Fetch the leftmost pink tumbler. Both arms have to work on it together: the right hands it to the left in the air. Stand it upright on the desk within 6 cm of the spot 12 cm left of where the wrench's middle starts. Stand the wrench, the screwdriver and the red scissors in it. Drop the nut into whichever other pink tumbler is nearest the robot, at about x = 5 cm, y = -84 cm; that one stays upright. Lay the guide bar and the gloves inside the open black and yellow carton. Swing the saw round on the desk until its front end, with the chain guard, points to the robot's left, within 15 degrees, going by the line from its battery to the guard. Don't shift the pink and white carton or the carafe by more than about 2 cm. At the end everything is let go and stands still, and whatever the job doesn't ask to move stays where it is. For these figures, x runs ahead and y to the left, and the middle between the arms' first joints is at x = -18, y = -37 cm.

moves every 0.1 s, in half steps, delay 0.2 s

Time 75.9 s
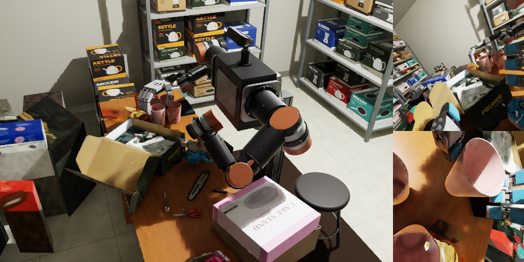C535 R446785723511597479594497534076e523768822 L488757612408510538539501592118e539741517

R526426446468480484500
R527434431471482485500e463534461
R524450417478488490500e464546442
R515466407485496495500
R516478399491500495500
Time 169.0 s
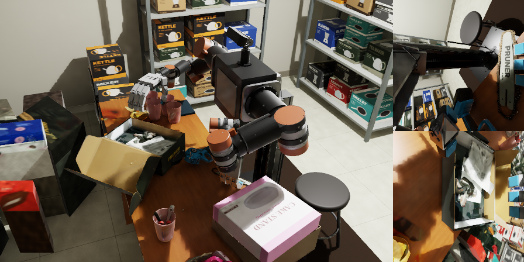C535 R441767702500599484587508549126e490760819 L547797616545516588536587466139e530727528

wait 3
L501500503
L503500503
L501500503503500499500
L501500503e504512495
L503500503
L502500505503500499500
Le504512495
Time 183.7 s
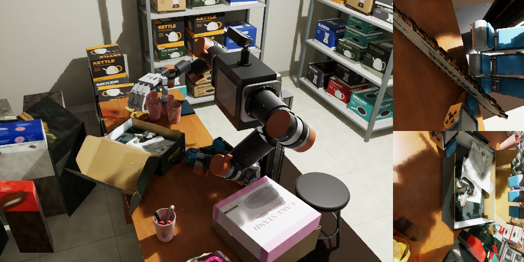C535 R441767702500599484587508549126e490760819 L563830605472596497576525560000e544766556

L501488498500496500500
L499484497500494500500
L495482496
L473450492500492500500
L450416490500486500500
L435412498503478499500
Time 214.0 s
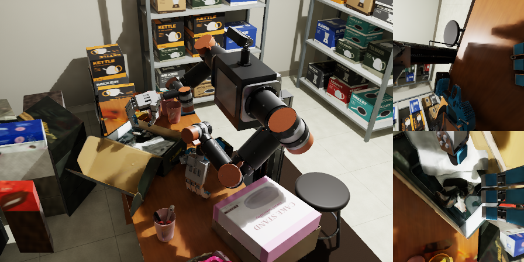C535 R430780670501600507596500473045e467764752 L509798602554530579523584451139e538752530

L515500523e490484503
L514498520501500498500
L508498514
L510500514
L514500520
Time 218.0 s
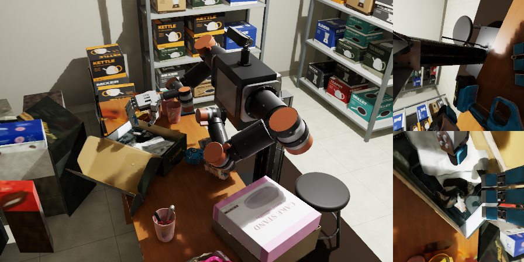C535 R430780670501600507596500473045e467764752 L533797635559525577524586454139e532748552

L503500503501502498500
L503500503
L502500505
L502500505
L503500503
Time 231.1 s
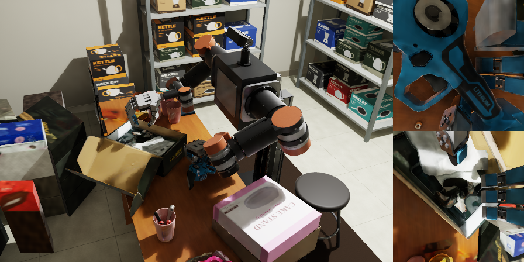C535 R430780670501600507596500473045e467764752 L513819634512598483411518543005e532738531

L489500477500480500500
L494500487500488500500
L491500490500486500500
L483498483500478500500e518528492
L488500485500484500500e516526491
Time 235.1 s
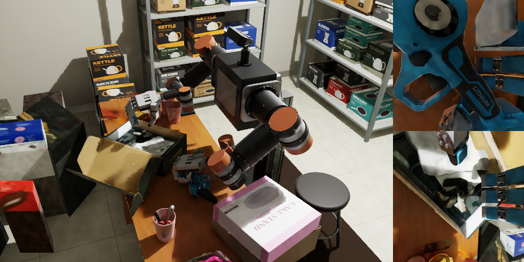C535 R430780670501600507596500473045e467764752 L494821609521598497406519473005e539749527

hold
hold
hold
L499500497500492500500
L501502498500484500500
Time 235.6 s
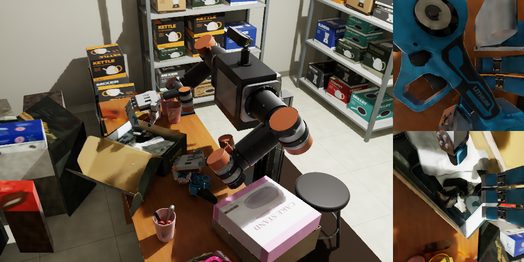C535 R430780670501600507596500473045e467764752 L494821609521598496406519473005e538748527

L501502503500492500536
L503502503500500500536
L502500501500500500517
hold
hold
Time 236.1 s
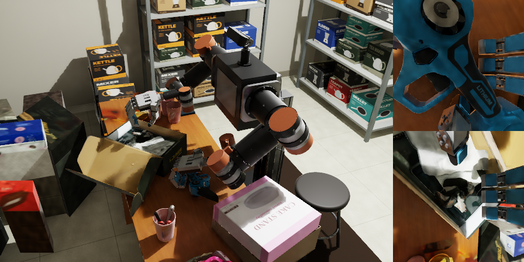C535 R430780670501600507596500473045e467764752 L494821609521598497408519466033e538750529

hold
hold
L503500499500500500522
L503500497500500500522
L505500498500500500534
L505500498500500500526e492490504
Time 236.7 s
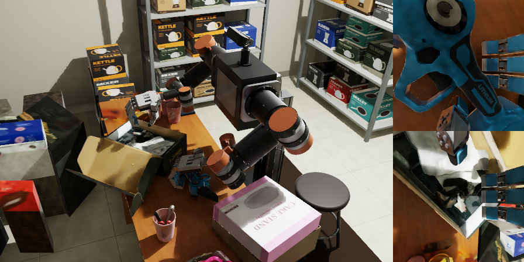C535 R430780670501600507596500473045e467764752 L495821609521598498408519467049e538750530

L503488499498500499510e485480505
L501476498
L500472500499498497500
L500472500
L499476502
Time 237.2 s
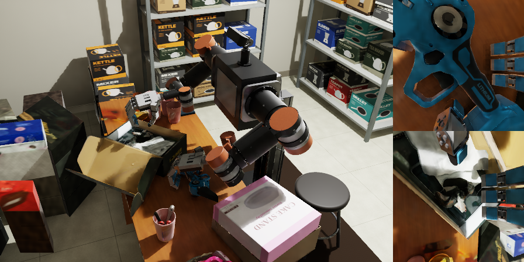C535 R430780670501600507596500473045e467764752 L495818608522598497408519466078e536747530

L500478500495496496500
L499474497492494493500
L498472499495494492500
L497472501495494492500
L497472501494494493500
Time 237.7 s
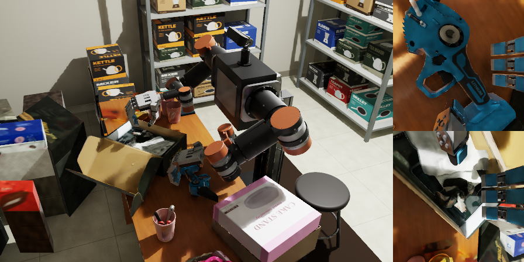C535 R430780670501600507596500473045e467764752 L495811608527596493410522462079e533742532

L498480499495494496500e499504508
L497480497494492493500e501510509
L496476494493490489500
L492474493493488491500
L492476493491488490500
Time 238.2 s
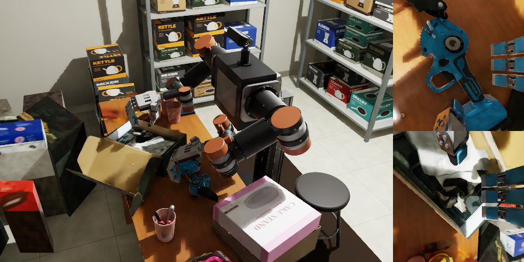C535 R430780670501600507596500473045e467764752 L495805607534593489415526454079e531740535

L493478491495492496500e501510509
L488478485497492503500e507518498
L491484484497492501500
L488482485497492501500
L488480485497492501500
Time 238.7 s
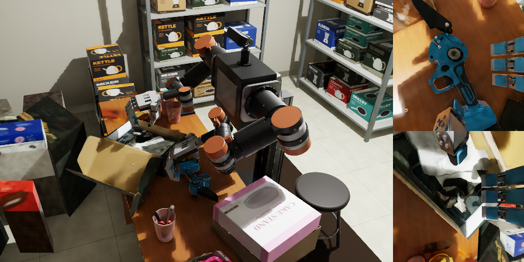C535 R430780670501600507596500473045e467764752 L493799604539591487421526445079e530739539

L495488492e505514498
L499498497e507520498
hold
hold
hold
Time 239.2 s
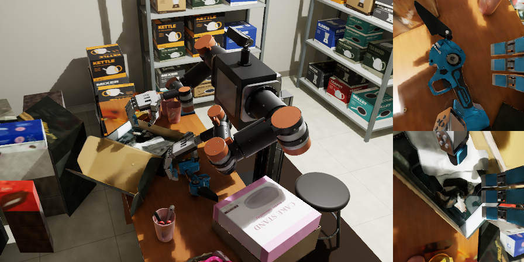C535 R430780670501600507596500473046e467764754 L491796602539591487423525441079e530740539

R517504500491482512500
R535510498482466525500
R549516499483464524500
R560512492482466519500
R581508483484470515500e540534553
R602506471487472512500e549540524
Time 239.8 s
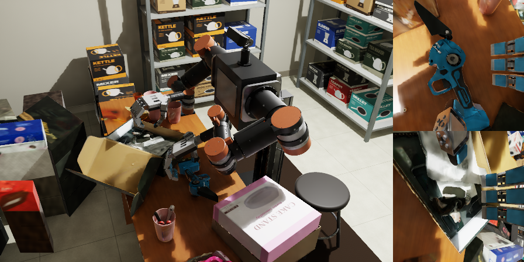C535 R439780668486599491599514496046e470769767 L491796602539591487423525441079e530740539

R612508468489478507500
R614508469496486505500
R615510470499490502512
R615514470499492502512e573542463
R614518474501492503518e580540467
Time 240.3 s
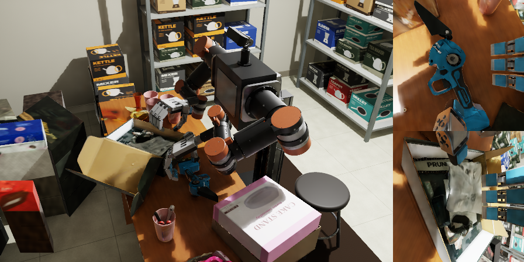C535 R467782660480595478596524515049e481777769 L491796602539591487423525441079e530740539

R611522477502492501514
R615526478503488503520
R616530479505484504515
R612534479506480502520
R609536482506476500516e543510494
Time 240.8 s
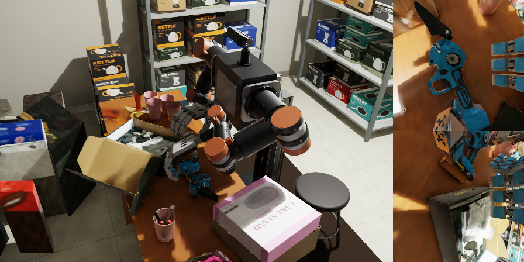C535 R499788654478595478593527524078e498785760 L491796602539591487423525441079e530740539

R604538483511468498521e525506503
R601542479514462497516
R587538478517460495507
R574536478522458493500
R561530478522460491500
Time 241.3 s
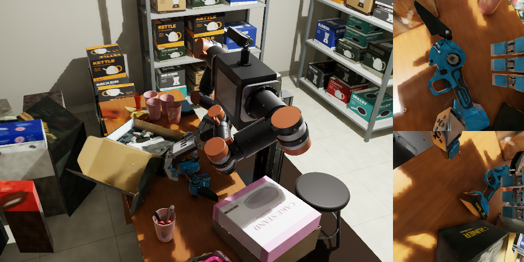C535 R528798648486597483582521554109e504787757 L491796602539591487423525441079e530740539

R551528478524462492500
R542530479528464493500
R537534480532468493500e482478449
R530534483534478495500e495480443
R526534488532488495500
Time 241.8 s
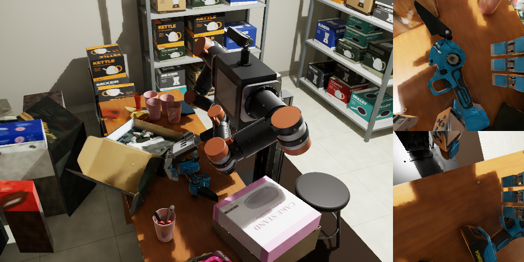C535 R544809643496600506556497583110e495782748 L491796602539591487423525441079e530740539

R515516493517494495500
R501500496
hold
hold
hold
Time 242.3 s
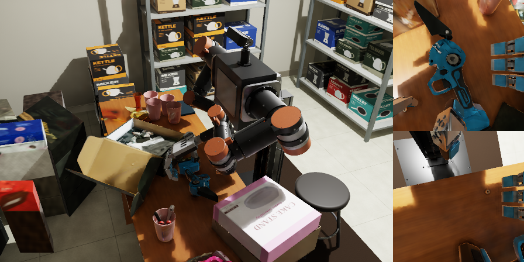C535 R548814641498597524548480585110e494778739 L491796602539591487423525441079e530740539

hold
R500504500
R497508501
R497508501499502502500
R497508501
R499508502
R497506501e513510511
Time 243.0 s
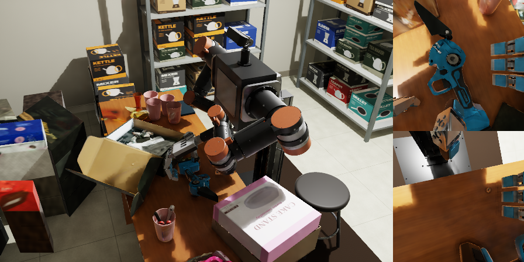C535 R547816641498597523549481585110e495779739 L491796602539591487423525441079e530740539

R497506501e515510512
R499506502501502498500
R499504502
R500504500
R500504500
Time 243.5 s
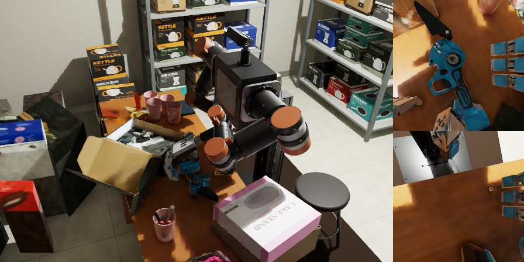C535 R547817641498597524550480585111e497780742 L491796602539591487423525441079e530740539

R500504500
R500504500
R500504500
R500506500
R500506500
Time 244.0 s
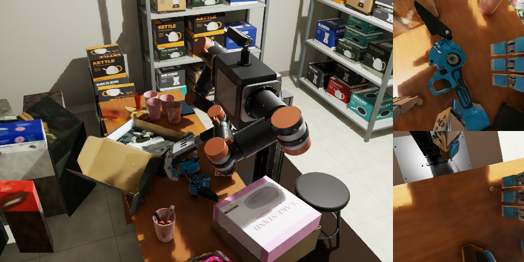C535 R547818641498597524550480584111e497781742 L491796602539591487423525441079e530740539

R502504501e512506507
R502504501e512508507
R500504500
hold
hold
